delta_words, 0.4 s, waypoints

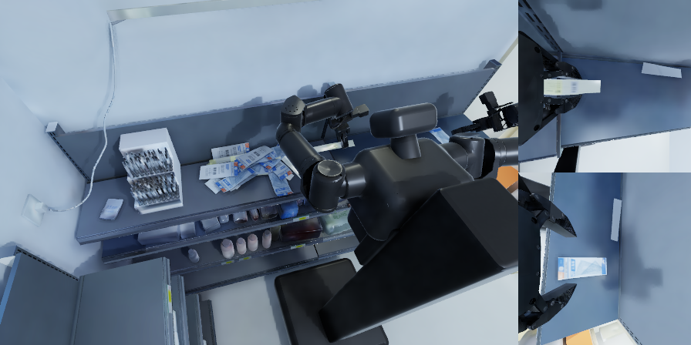R 994 924 952, -14 87 47, 96 0 28, 103. L 426 980 926, 32 94 8, 23 0 -97, 38. Camera 1027, 0 80 60, 100 0 0

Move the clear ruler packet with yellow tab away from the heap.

R right 0 L left 1 down 21 tipaway 0 close 19
